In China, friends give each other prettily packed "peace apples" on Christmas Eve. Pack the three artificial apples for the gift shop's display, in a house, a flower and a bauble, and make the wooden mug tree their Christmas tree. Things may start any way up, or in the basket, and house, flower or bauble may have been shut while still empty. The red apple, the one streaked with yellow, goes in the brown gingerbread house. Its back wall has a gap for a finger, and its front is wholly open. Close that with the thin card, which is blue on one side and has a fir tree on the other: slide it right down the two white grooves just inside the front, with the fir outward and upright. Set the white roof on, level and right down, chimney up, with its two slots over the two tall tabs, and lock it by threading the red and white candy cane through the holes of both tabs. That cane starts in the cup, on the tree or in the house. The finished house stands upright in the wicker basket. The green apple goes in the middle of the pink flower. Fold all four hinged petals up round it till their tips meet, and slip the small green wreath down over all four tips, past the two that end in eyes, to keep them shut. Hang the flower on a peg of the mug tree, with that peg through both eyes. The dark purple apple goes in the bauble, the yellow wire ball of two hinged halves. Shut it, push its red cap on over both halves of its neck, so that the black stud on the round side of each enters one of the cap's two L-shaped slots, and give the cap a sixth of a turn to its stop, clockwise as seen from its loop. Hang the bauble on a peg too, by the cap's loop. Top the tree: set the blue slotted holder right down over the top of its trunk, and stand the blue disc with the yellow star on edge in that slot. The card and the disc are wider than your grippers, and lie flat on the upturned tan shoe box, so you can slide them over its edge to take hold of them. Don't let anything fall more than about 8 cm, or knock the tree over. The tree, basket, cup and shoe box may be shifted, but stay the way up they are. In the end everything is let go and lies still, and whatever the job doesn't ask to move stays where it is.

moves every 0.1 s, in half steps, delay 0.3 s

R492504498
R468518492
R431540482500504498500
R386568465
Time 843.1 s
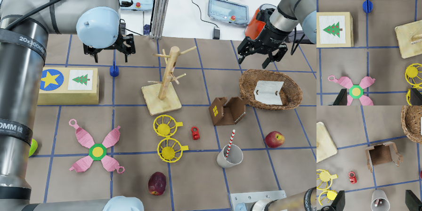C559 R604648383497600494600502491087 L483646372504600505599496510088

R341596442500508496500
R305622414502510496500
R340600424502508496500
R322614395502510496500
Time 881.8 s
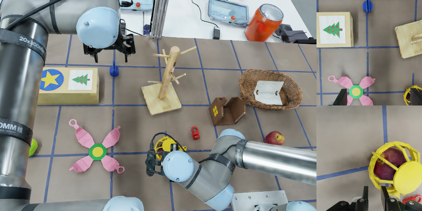C559 R548715315518593531488471595021 L483646372504600505599496510088

R581482521474436462500
R575482518474440466500
R569484514476444471500
R559486512477452475500
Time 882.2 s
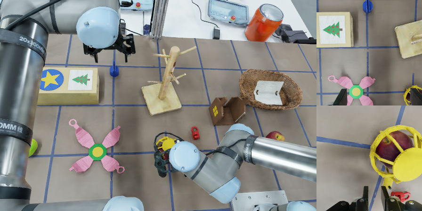C559 R558713318526593527459485590021 L483646372504600505599496510088

R550488509481460479500
R538492506487472485500
R524496503491482489500
R514498501494490494500
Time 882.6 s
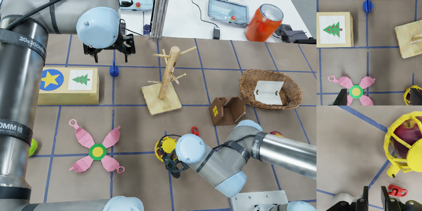C559 R564711319530592525441497581021 L483646372504600505599496510088

R508500500496494498500
R504500500
hold
hold
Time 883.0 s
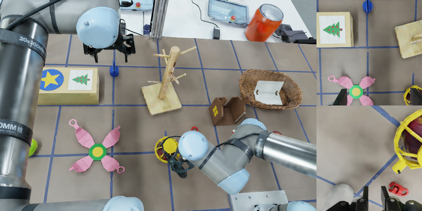C559 R567710320532592524435503576021 L483646372504600505599496510088

hold
R500502502
R500504508498494496500
R499506518492486492500
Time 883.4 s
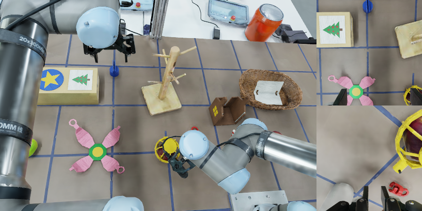C559 R567710320532592523435503576021 L483646372504600505599496510088

R500512530489476487500
R499514544481466483500
R501520556477458479500
R502524566471450476500
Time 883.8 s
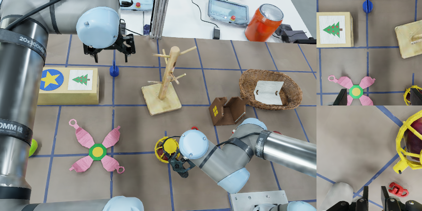C559 R568711322533592523431507572021 L483646372504600505599496510088

R504528574465444474500
R505532580462440472500
R507536583460438472500
R509540585458436473500
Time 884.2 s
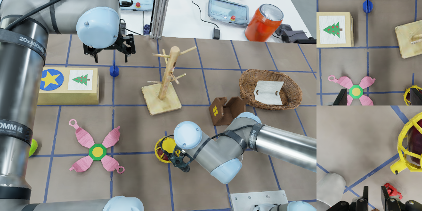C559 R568713328537591520421519559021 L483646372504600505599496510088

R511542583456436473500
R513542581455438475500
R515542577457442479500
R516540569459448482500
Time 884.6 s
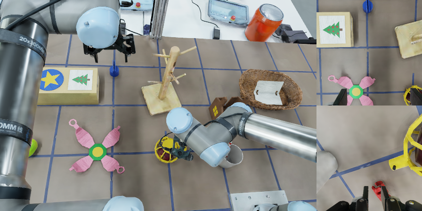C559 R569717338542589515412536532021 L483646372504600505599496510088

R514536561463454486500
R513530549471464488500
R510522537479472491500
R507516522486482493500
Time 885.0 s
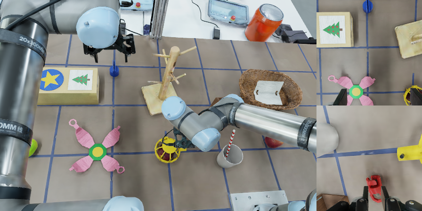C559 R570722347547588510412547503021 L483646372504600505599496510088

R503510514492490496500
R502506508496496498500
R500502504
hold
